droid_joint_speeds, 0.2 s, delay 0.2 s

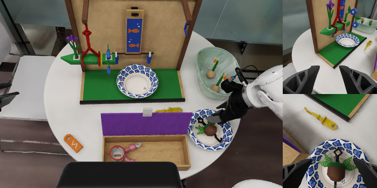R joints -25 -4 10 -101 57 44 40, 371 -325 130, 25 40 -88, 64 -75 -16, 63. L joints -3 21 13 -114 -67 14 -37, 387 312 271, 63 -61 -47, -69 -72 0, 30. Camera 3 -3 847, 53 -8 -84, -6 -100 6

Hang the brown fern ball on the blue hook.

[-0.04, -0.03, -0.04, -0.13, -0.01, 0.35, -0.32, 0.09, 0.00, 0.00, 0.00, 0.00, 0.00, 0.00, 0.00, 0.56]
